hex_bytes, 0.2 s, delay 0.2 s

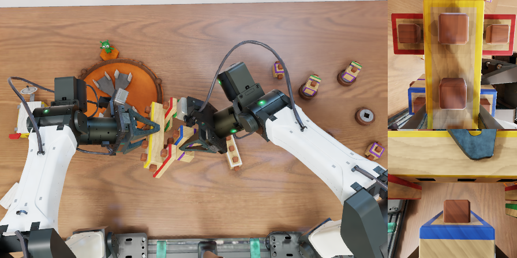R -24 699 208, -81 55 -21, -4 30 95, 31. L -95 681 224, 86 49 15, 44 -86 28, 31. Camera 887, 0 95 32, 100 0 0

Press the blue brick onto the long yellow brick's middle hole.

80C80B801800800800FFF800800800800800800FFF
